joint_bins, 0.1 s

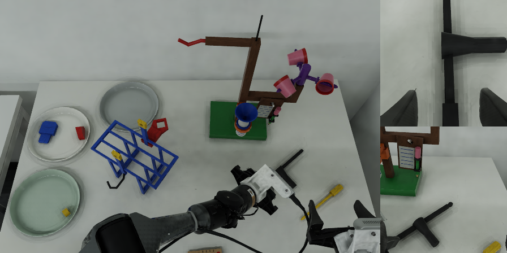R joints 1 14 -14 -2 23 2, 190 -297 213, 94 -2 -34, -1 -100 2, 87. L joints -63 126 -86 62 13 -67, 308 -191 54, 53 -53 -67, -77 -63 -10, 43. Camera -12 5 912, 50 0 -87, 0 -100 0

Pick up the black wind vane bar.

128 128 128 128 128 128 254 129 134 120 120 129 137 98
